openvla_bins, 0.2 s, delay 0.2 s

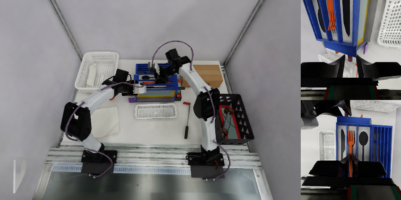R 34 -115 976, -76 29 58, -3 -91 42, 7. L -128 -71 1003, 42 -2 91, 3 100 1, 36. Camera 960, 0 -51 -86

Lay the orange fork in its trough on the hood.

128 130 131 128 128 128 0 117 130 117 129 130 111 108
